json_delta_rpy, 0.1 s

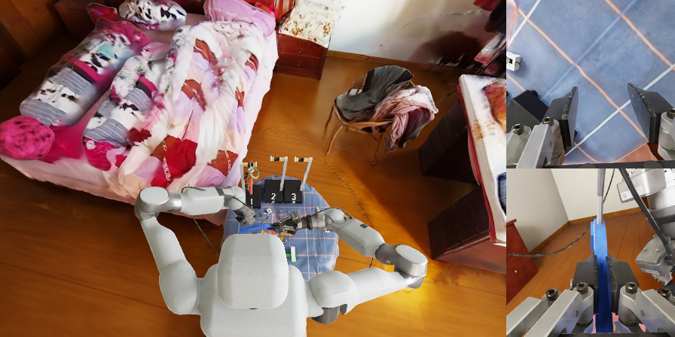R 316 -61 286, -12 99 -7, 96 10 -26, 10. L 424 45 98, 7 -15 -99, -72 68 -15, 43. Camera -100 -13 1442, 53 2 -84, 2 -100 -1

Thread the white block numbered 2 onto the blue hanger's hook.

{"right": {"grip": 0.00}, "left": {"position": {"x": 7.7, "y": -14.5, "z": -3.4}, "rotation": {"roll": 0.9, "pitch": -1.1, "yaw": -2.2}}}
